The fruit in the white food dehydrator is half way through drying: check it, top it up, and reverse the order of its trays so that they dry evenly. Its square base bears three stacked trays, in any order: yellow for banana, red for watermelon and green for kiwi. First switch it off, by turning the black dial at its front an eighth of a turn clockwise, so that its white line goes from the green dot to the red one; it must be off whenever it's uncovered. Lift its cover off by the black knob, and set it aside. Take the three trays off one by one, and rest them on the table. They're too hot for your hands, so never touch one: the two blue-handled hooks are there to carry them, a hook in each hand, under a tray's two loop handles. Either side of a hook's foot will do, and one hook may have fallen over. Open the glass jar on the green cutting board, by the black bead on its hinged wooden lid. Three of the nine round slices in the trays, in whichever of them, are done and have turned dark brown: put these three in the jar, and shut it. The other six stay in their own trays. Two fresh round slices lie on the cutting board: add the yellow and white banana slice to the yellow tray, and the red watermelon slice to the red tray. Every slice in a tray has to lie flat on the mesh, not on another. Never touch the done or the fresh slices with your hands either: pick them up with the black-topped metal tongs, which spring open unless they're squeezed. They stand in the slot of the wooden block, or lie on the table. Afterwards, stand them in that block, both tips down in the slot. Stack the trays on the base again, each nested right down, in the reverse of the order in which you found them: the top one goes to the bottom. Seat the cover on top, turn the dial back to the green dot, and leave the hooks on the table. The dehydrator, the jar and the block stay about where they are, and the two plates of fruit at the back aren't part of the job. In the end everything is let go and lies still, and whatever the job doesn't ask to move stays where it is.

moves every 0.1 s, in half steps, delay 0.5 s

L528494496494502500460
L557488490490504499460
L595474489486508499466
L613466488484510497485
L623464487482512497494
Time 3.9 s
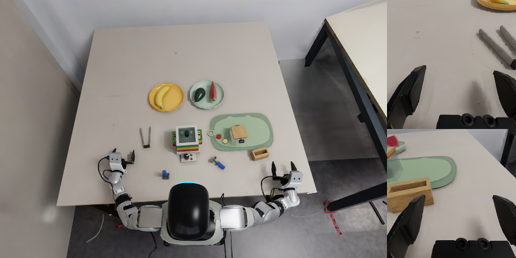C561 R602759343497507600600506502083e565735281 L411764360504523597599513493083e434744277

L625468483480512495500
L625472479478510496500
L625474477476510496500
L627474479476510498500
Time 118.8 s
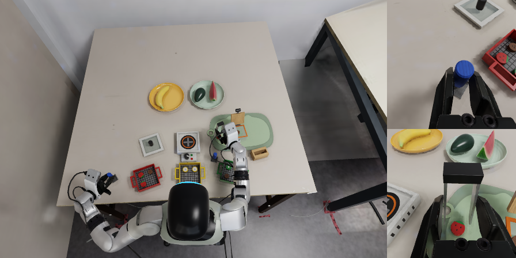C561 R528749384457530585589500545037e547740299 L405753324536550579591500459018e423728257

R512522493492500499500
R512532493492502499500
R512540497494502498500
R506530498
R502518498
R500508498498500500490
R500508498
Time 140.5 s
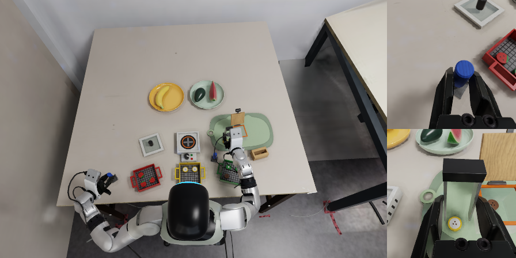C561 R538749377481537591598502520037e556739292 L405753324535550579591500459018e423728257

R496502498
hold
hold
hold
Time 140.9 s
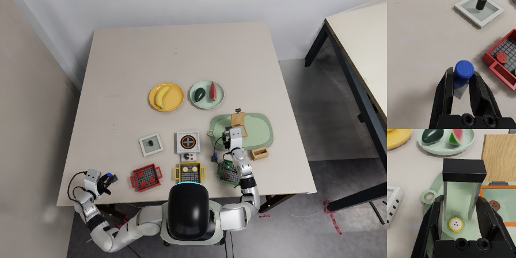C561 R538749377480536591598502520037e556739292 L405753324535550579591500459018e423728257

hold
R502512496498502500500
R505522492494502498500
R506528494
R504530498
R504520500
R500508502
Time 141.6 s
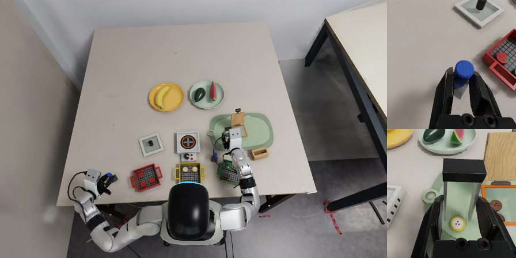C561 R537750377480537591598502521037e555740292 L405753324535550579591500459018e423728257

R500500502502500500490
hold
R500498502502500500481
R502500500500500500484
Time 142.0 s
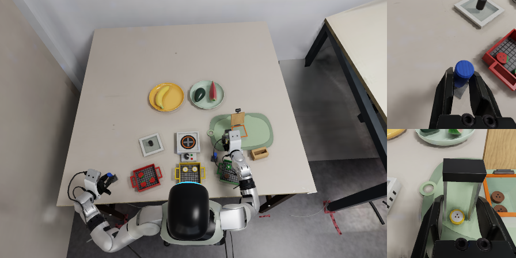C561 R538755375481540590598502520037e555740290 L405753324535550579591500459018e423728257

R502502500500500500486
R502502500500500500486
R502502500500500500486
hold
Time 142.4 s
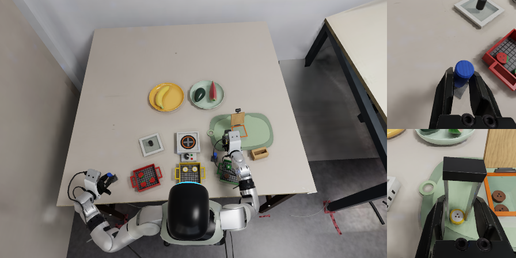C561 R538755376481539590598502520031e555741290 L405753324535550579591500459018e423728257

hold
R502480500
R502458500
R500460500
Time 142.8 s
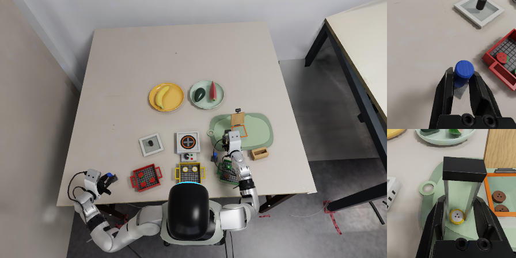C561 R538755376481539590598502520031e555741290 L405753324535550579591500459018e423728257

R498472502
R500488502
R500490502
R500490502
R500488502
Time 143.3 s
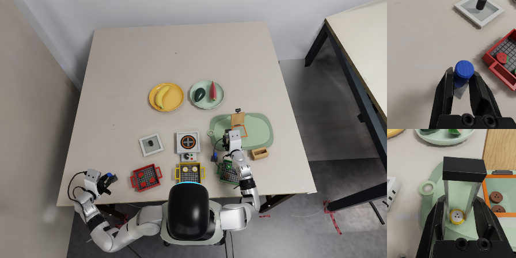C561 R538753375481540590598501520031e555740291 L405753324535550579591500459018e423728257

R500490502
R500494502
hold
hold
